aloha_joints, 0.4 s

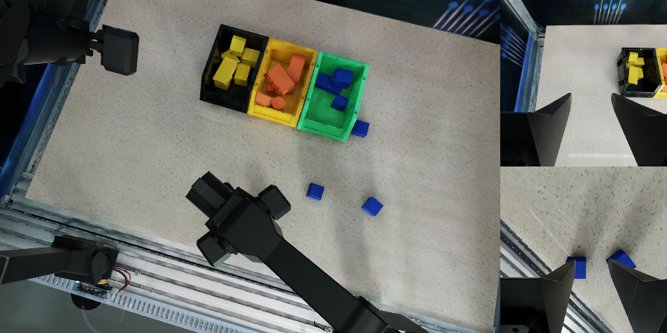R joints 64 110 80 -58 1 12, 160 15 59, 2 3 -100, 79 -62 0, 41. L joints 3 90 94 -60 2 4, 394 323 262, 56 -1 -83, -2 -100 0, 49. Camera 150 0 750, 19 5 -98, 26 -97 0
[0.058, 1.568, 1.638, -1.042, 0.040, 0.064, 0.58, 1.114, 1.924, 1.394, -1.010, 0.013, 0.209, 0.47]

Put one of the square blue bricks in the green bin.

[0.058, 1.568, 1.638, -1.042, 0.040, 0.064, 0.59, 1.185, 1.904, 1.302, -0.973, 0.000, 0.298, 0.52]
